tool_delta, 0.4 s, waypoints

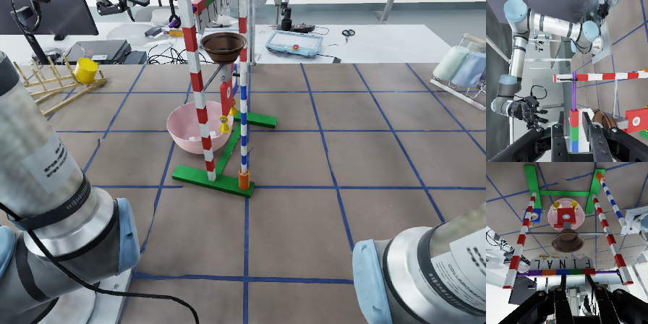R 61 94 576, -70 70 15, -24 -3 -97, 32. L -183 130 541, 93 26 -26, -25 96 8, 30. Camera 579, -1 73 68, 100 2 0

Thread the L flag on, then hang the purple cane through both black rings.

R501501499500499500501 L501487429500500500499
